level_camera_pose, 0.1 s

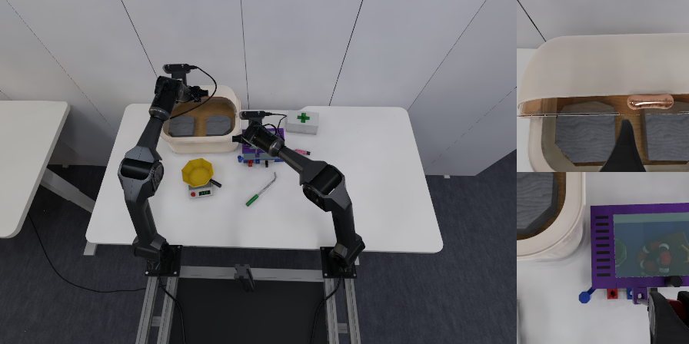R -21 876 583, -1 88 48, 100 0 2, 14. L -265 772 709, -1 80 59, 100 0 2, 53. Camera 1079, -1 89 45, 100 2 0
R495719396499588548600500502014 L434693427499580559600500502053

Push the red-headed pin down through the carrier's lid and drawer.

R495717396499587550600500502000 L434693427499580559600500502054
